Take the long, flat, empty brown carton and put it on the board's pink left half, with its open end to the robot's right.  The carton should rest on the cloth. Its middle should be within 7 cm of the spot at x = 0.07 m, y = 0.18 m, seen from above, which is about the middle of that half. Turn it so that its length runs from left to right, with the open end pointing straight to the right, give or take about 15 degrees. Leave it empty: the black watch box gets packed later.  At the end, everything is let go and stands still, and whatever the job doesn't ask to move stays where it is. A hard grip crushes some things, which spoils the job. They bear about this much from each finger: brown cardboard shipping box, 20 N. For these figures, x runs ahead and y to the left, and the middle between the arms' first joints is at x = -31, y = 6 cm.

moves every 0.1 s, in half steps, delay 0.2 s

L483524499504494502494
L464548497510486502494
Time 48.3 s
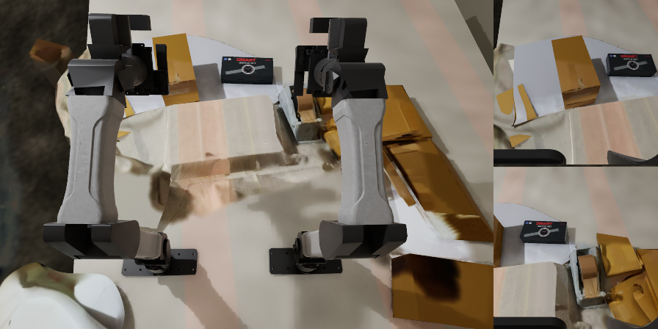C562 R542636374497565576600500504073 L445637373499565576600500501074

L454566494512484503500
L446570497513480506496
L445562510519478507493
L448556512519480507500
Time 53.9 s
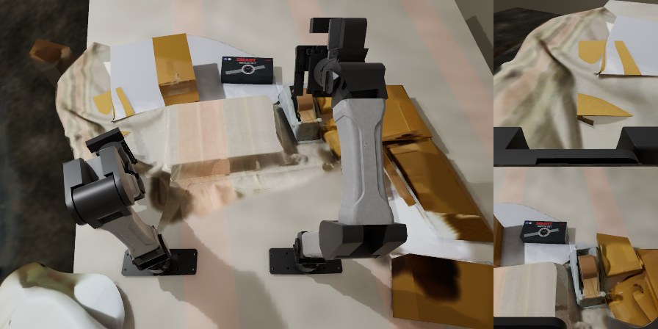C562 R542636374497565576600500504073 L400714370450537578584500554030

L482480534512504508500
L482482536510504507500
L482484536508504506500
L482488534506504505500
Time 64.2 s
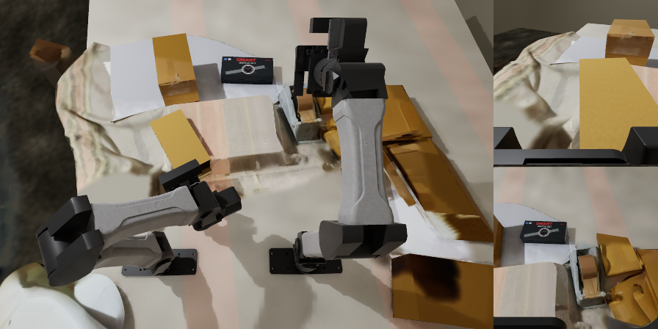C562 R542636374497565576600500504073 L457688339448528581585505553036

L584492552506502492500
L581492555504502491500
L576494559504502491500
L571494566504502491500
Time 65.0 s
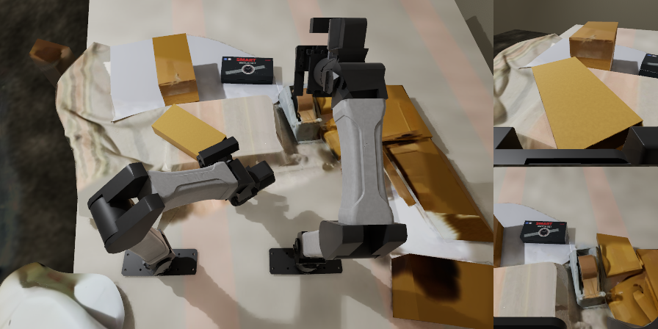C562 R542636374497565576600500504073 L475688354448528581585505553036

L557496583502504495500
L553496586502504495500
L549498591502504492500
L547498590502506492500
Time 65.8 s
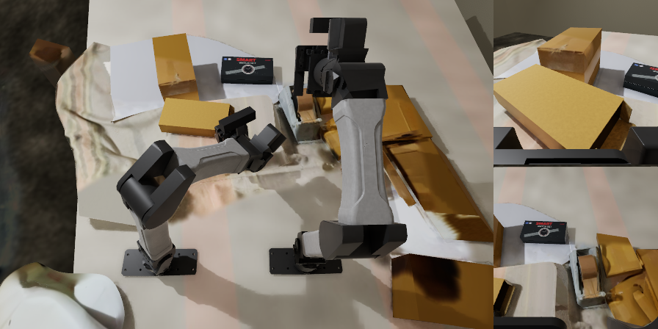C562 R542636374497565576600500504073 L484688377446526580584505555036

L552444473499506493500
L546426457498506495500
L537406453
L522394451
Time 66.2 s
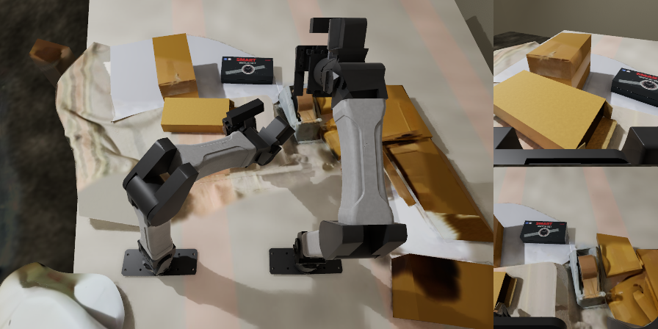C562 R542636374497565576600500504073 L492681377449527582585502552036

L506422463
L495460473
L489496482495498506500
L494502489
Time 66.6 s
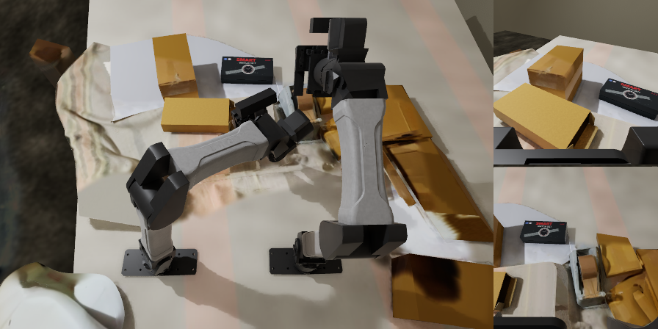C562 R542636374497565576600500504073 L497668373451527583586499551036

L502500496
L506498501
L508498502
L508496502
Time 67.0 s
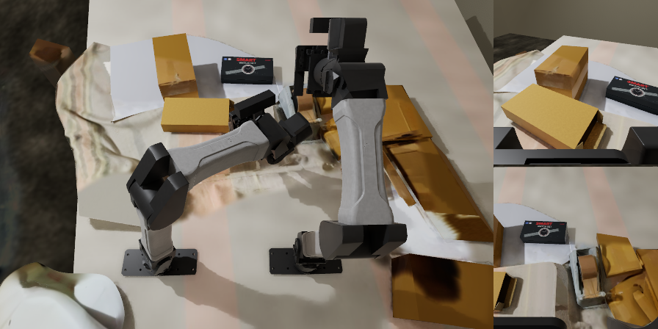C562 R542636374497565576600500504073 L494668371449528581585504552036

L505498502
L505500502
L504504500
L504504500
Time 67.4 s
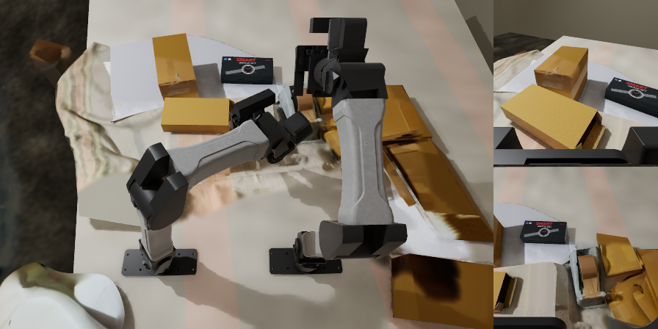C562 R542636374497565576600500504073 L495667371449528582585502552036

L504502502
hold
hold
hold
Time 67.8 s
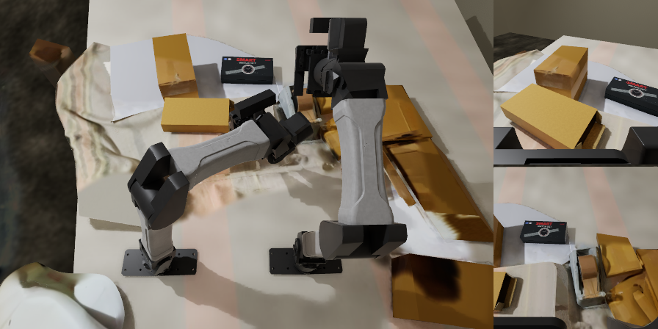C562 R542636374497565576600500504073 L495667371449528582585502552036

hold
hold
hold
hold
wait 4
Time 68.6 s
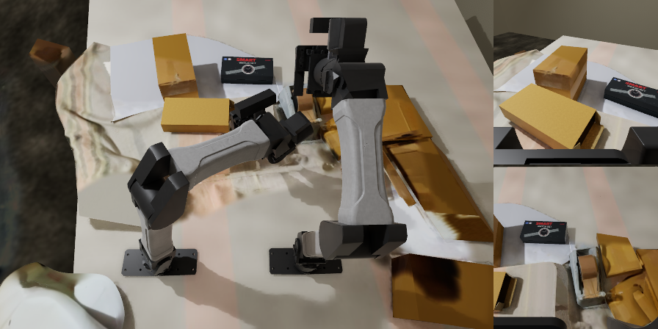C562 R542636374497565576600500504073 L495667371449528582585502552036

hold
hold
hold
hold
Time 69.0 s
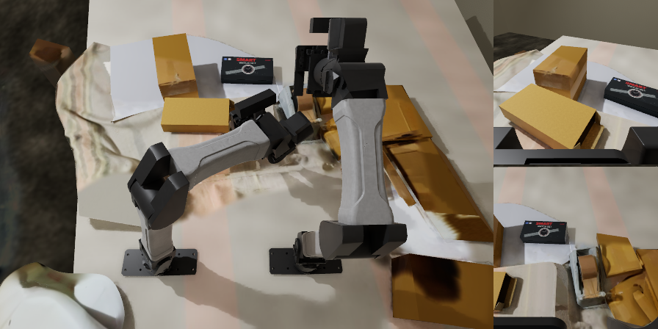C562 R542636374497565576600500504073 L495667371449528582585502552036

done
